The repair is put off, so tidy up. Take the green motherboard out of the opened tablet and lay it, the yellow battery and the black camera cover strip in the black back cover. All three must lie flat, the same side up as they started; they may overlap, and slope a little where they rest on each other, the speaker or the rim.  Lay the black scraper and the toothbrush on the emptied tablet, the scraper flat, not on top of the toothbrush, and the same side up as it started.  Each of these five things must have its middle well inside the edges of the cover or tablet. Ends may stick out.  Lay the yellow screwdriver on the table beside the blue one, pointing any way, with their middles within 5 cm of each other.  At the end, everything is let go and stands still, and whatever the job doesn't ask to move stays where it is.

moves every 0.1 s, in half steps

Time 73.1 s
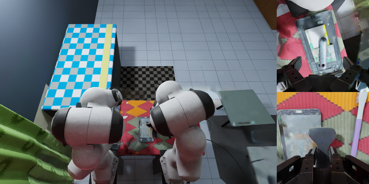C560 R527778339498600502600502501025e534627308 L455768330500600500407500536085e460623294

R406504519497486494490
R413506515497488494490
R431506513495490495490
R447516509495492495490
R459522507495492495490
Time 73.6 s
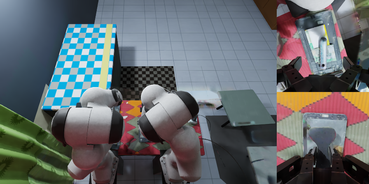C560 R514778342499600502600501507025e524631306 L455768330500600500407500536085e460623294

R468526504495494495490
R476524501496494497490e464524519
R480522501496494497490e472522520
R486520502496496499490
R491522505
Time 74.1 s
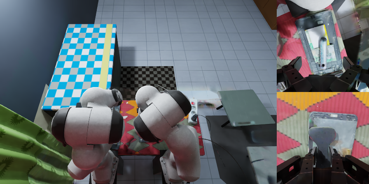C560 R510782342500600501600500509025e520634308 L455768330500600500407500536085e460623294

R495524505
R497524506
R495520505
R495516505
R495512505
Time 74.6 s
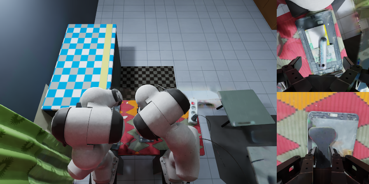C560 R510783342500600501600500507025e519635310 L455768330500600500407500536085e460623294

R495510505
R495510505
R495510505
R497508504
R499506504
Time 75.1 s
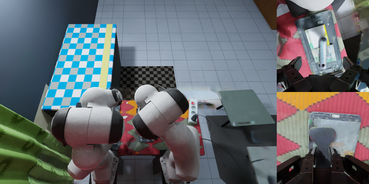C560 R509784342500600501600500509025e519635310 L455768330500600500407500536085e460623294

R500504502
hold
hold
hold
hold
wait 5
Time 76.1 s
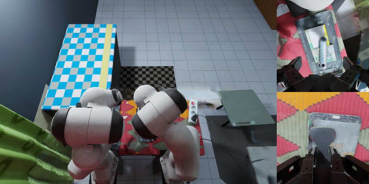C560 R510785343501600501599499510025e518636311 L455768330500600500407500536085e460623294

R498498498498502500514
R498498498498502500512
R498496498498502500512
hold
R500480498
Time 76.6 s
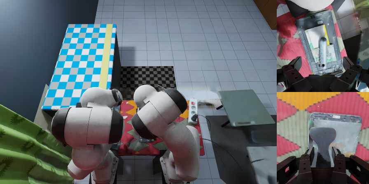C560 R509785342500600500600499510037e518636311 L455768330500600500407500536085e460623294

R500462500
R529456506
R556456511502504500500e555466491
R556466509502506500500e557468501
R572476509502510502500
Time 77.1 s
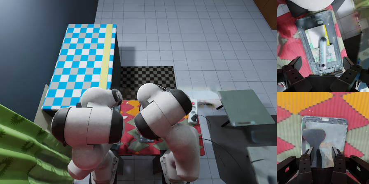C560 R515779345502600500600498509037e522633310 L455768330500600500407500536085e460623294

R580484510503510504500
R586490511502510502500
R595494514504510501500
R597496515504508503500
R591498514504506503500
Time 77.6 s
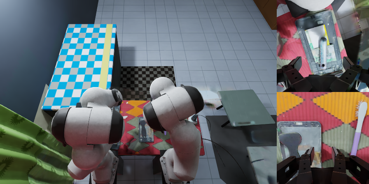C560 R531778347502600498600498501037e530631315 L455768330500600500407500536085e460623294

R586500513504504503500
R580500512506504501500
R570500511506502501500
R558500509506502501500
R545502506
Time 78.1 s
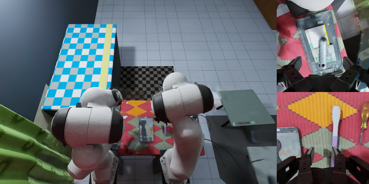C560 R544778349500600498600500496037e538630319 L455768330500600500407500536085e460623294

R535506505
R529510504506498499500
R521512503
R516514502
R514516502
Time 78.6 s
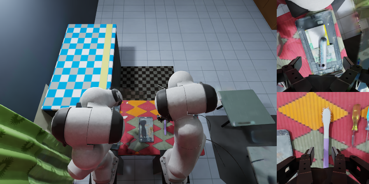C560 R549779350500600499600500496037e542630321 L455768330500600500407500536085e460623294

R516516502504500499500
R516516500
R514514498
R510512497
R506510497
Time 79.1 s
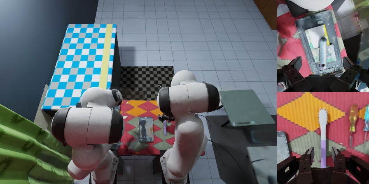C560 R550780351499600499600501495037e544630322 L455768330500600500407500536085e460623294

R504510497
R504510497
R504508497
R504508497
R504504497
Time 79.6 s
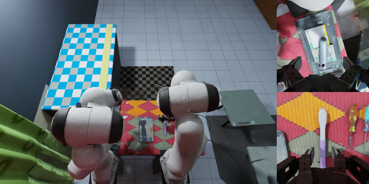C560 R551781351500600500600500496037e544630322 L455768330500600500407500536085e460623294

hold
hold
hold
hold
R498508502
R496514503
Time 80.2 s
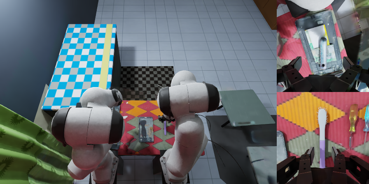C560 R551782351500600500600500496037e544630323 L455768330500600500407500536085e460623294

R498520500
R500522498500502500500
R501518496
R503518496
R501518496
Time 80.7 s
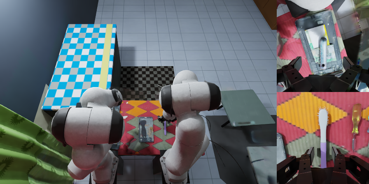C560 R550784351500600502600500495037e546631325 L455768330500600500407500536085e460623294

R501518496
R501516496
R501512496
R501508496
R501506496
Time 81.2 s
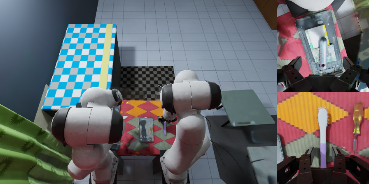C560 R550786351500600502600500495037e547632326 L455768330500600500407500536085e460623294

R501504496
R499504496
hold
hold
hold
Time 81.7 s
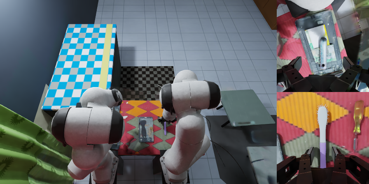C560 R551787350500600501600500495037e547632327 L455768330500600500407500536085e460623294

hold
hold
hold
R498498502500500500463
R498498502500500500463
R498498502500500500466
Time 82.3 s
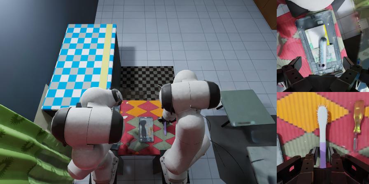C560 R551787350500600501600500495019e546632327 L455768330500600500407500536085e460623294

R498498502500500500476
R500498502500500500486
R500500502500500500487
R500500502500502500487
R502500502500502500487
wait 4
R502484498
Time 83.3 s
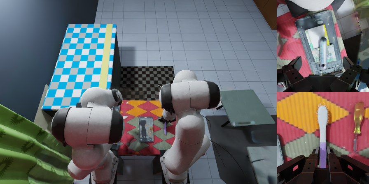C560 R551786351500600501600500495013e546632326 L455768330500600500407500536085e460623294

R500468498
R472448488498498500490
R443434479
R414446473500492502490
R397462469503490504490
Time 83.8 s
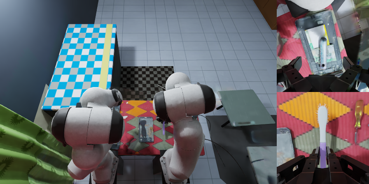C560 R545779348502600500600498495013e539630318 L455768330500600500407500536085e460623294

R396480463503492504490
R432486471500494502490
R437492468
R441494469498494502490
R440494470
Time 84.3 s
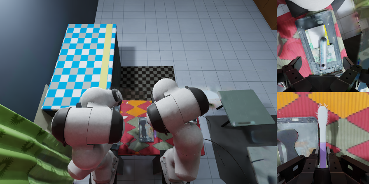C560 R531778344502600501600498498013e533629312 L455768330500600500407500536085e460623294

R442496471
R447504477
R455512480498496502490
R466516484
R476518487
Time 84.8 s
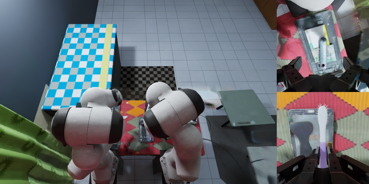C560 R521779339500600500600500500013e529630309 L455768330500600500407500536085e460623294

R483520492
R492516497
R496518503
R501520506
R501522506
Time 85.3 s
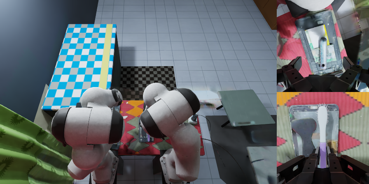C560 R519782338501600500600499499013e526631310 L455768330500600500407500536085e460623294

R503522506
R503516504502494500490
R504510501502494500490
R502506502502494500490
R500506500502494502490
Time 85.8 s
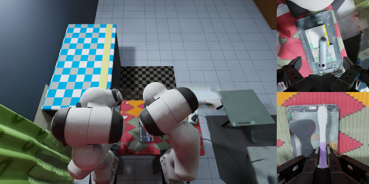C560 R519783338501600500600499499013e526632312 L455768330500600500407500536085e460623294

R500506502502494502490
R500504500
hold
hold
R499498496
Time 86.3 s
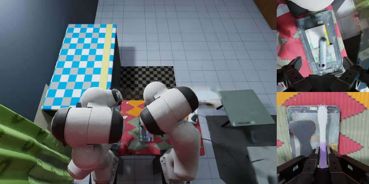C560 R519784339501600500600499501013e526632312 L455768330500600500407500536085e460623294

R499498496
R498498498
R498496498
R496496501
R498496500
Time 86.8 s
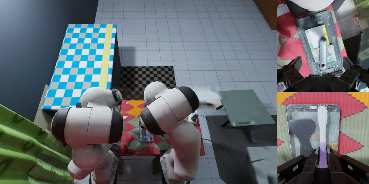C560 R519784338501600500600499501013e526632312 L455768330500600500407500536085e460623294

hold
hold
hold
hold
hold
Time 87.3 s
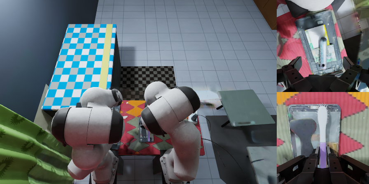C560 R519784338500600501600500501013e527631312 L455768330500600500407500536085e460623294

R502500502500500498514
R502500502500500498513
R502500502500500498513
R502500502500500498505
R500482500
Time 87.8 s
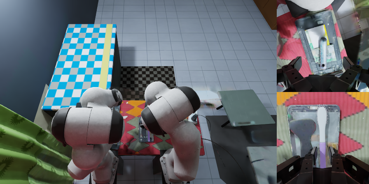C560 R519784339500600501600500501026e527631311 L455768330500600500407500536085e460623294

R500464500
R496432497
R489406495
R484414498498502502540
R480432499499502504540
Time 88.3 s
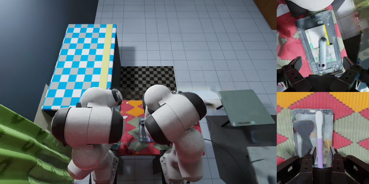C560 R521773339502600502600498503034e530628303 L455768330500600500407500536085e460623294

R484458498499504504540
R492476497498504502540
R496484499496504501537e501498492
R496488497496502501528e495500493
R496490497496502499519
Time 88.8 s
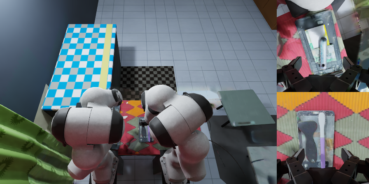C560 R520770339500600502600500501080e533626301 L455768330500600500407500536085e460623294

R495492495496500499510
R496496497
hold
R501498506
R503500506
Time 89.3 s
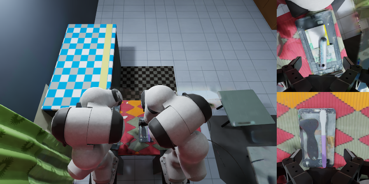C560 R519769338500600500600500501085e533626301 L455768330500600500407500536085e460623294

R503500506
hold
hold
hold
hold
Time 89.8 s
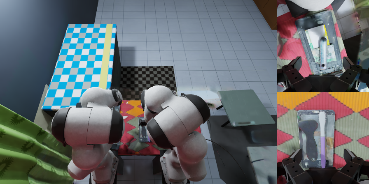C560 R519769339501600500600499502085e531627300 L455768330500600500407500536085e460623294

hold
hold
hold
hold
hold
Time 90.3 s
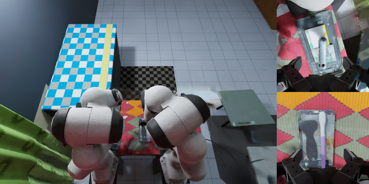C560 R519769339501600500600499502085e531627300 L455768330500600500407500536085e460623294

hold
hold
hold
hold
hold
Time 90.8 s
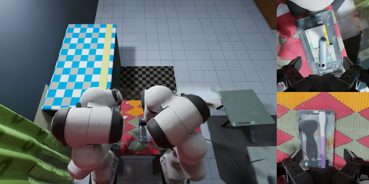C560 R519769339501600500600499502085e531627300 L455768330500600500407500536085e460623294

done
